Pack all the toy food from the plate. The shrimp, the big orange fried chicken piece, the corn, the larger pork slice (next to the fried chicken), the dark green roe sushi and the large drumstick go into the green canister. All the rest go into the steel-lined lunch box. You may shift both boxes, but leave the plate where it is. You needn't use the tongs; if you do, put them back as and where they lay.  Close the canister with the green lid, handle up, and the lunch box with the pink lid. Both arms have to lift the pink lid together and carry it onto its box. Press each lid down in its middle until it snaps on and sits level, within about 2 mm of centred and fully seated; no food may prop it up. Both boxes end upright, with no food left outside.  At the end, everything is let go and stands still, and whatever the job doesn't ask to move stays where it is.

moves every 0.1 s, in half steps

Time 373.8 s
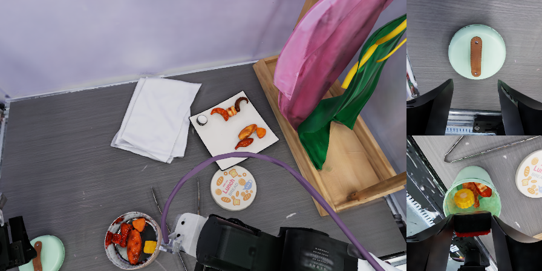C565 R516640251461592512529500596050 L396669252492596528597500526057

R505504495
R503504496
R501504496
hold
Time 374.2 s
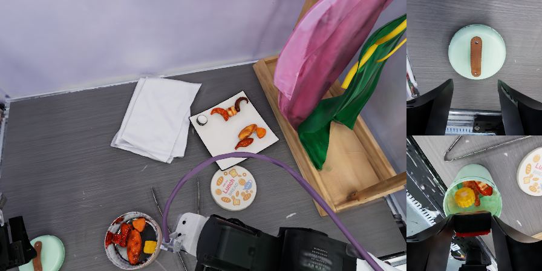C565 R516640250462592511530500596050 L396669252492596528597500526057

hold
hold
hold
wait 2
R500518502
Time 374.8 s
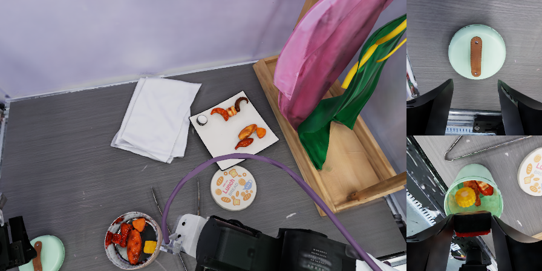C565 R516641250463592511529500596050 L396669252492596528597500526057

R500538502
R498552502
R491548504503500507490
R482540507505500513490
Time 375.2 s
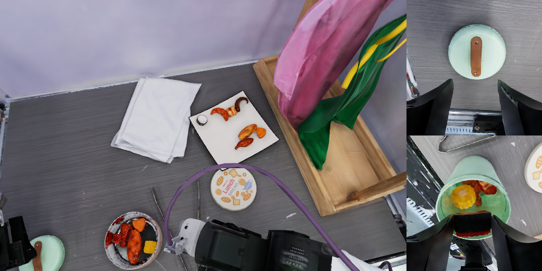C565 R519651249469595509529500596050 L396669252492596528597500526057

R478536508507500516490
R476538507507500518490
R476538509505500515490
R476520509505502515490
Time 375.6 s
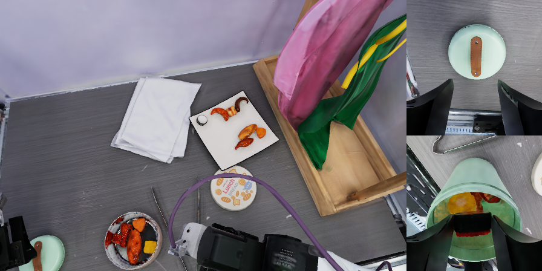C565 R519660249468594509529500596050 L396669252492596528597500526057

R475500511505502515490
R478488510505502513490
R484488507504500511490
R489488506504500509490
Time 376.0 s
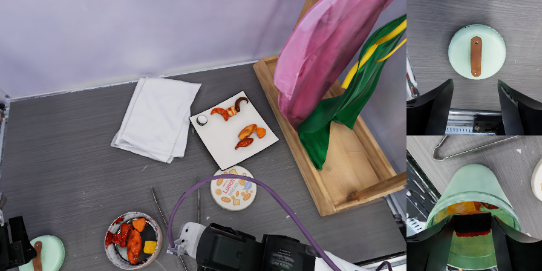C565 R517661249466593510529500596050 L396669252492596528597500526058

R489488506504500509490
R491490504502500509514
R493492505503500507507
R497496504502500502506
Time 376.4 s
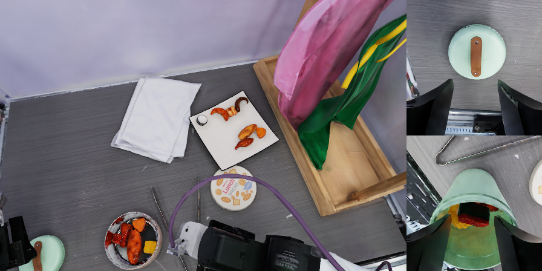C565 R516659250462592511529500596058 L396669252492596528597500526058

hold
hold
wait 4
R502472502
R502442502
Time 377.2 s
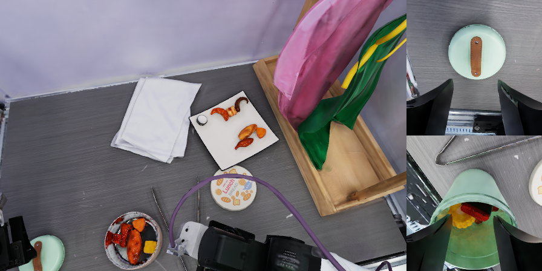C565 R516658250462592511529500596057 L396669252492596528597500526058

R502408502
R500386502
R508394500
R517408497498502489500
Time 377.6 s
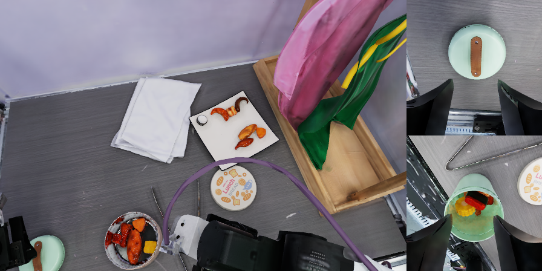C565 R513640250457589513529500596057 L396669252492596528597500526058

R532440533503508486486
R543462570507516485486
R554482615512526482490
R558490647516534483500
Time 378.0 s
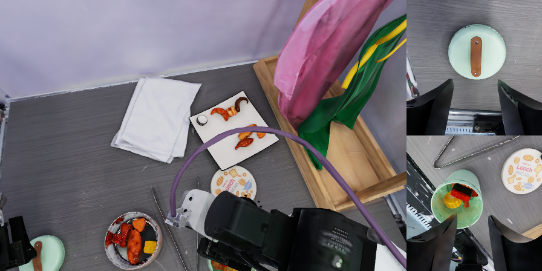C565 R518634261462590519538497592043 L396669252492596528597500526058

R553492658519538486500
R550494662521538488500
R548508661521540488500
R544522664523542488500
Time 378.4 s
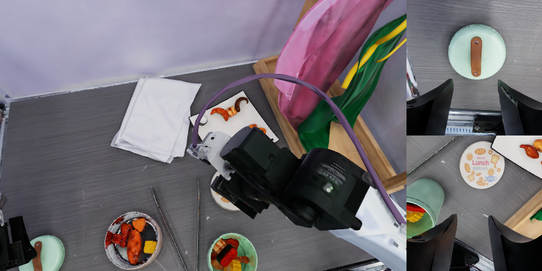C565 R527635285474591533558487580043 L396669252492596528597500526058

R539540665524542491500
R535546668528544494500
R532560662527544495500
R535576656528544494500
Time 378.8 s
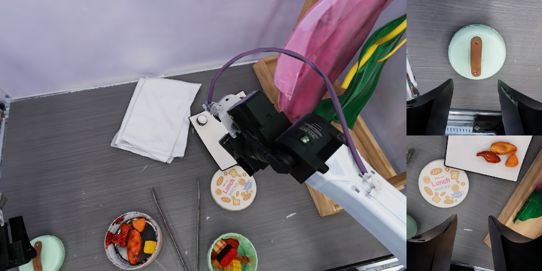C565 R533643308487588546573477564043 L396669252492596528597500526058

R538592645524544493500
R538598641524546493500
R538592643526548495500
R536584644527548495500
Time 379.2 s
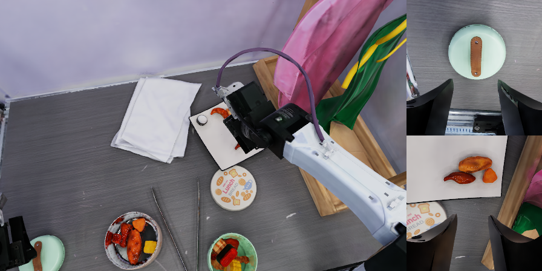C565 R539659326502584554583468547043 L396669252492596528597500526058

R537586618518542493500
R538586594510534492500
R524546564509524496500
R511510545513516499500
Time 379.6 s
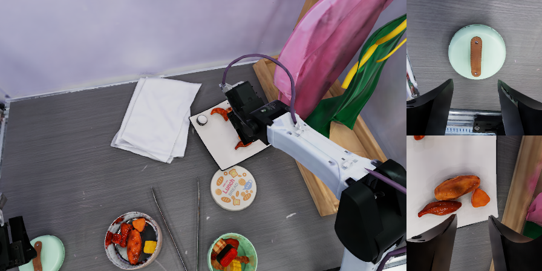C565 R544675337515584552586463535043 L396669252492596528597500526058

R501484533514510501500
R498476530514508503500
R499480524512508502500
R499482522510506502500
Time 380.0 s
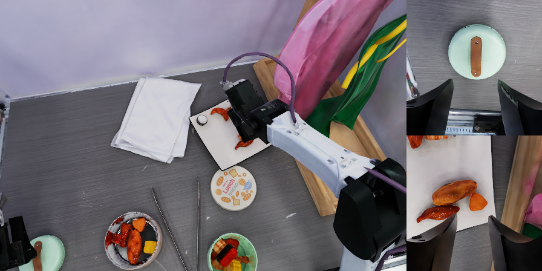C565 R544674338515583554587463533043 L396669252492596528597500526058

R500486518508506502500
R502494511504504501500
R503500505
R504506501
